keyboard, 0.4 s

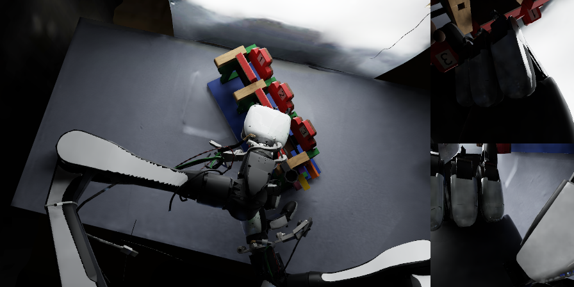R 153 866 109, 38 75 54, 61 23 -75, 89, tips 39 130 73, 43 12 81, 26 78 11, 41 75 -2, 54 74 -18. L 124 810 199, 56 82 -11, 23 -3 97, 40, tips 39 -104 77, 40 -37 80, 23 -72 15, 36 -75 1, 52 -72 -12. Camera 985, 0 97 24, 100 0 0

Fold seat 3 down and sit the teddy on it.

R> a9 r8 s4 z5 L> a32 r19 w15 q2 z24 thumb -1 -6 1 index 0 6 1
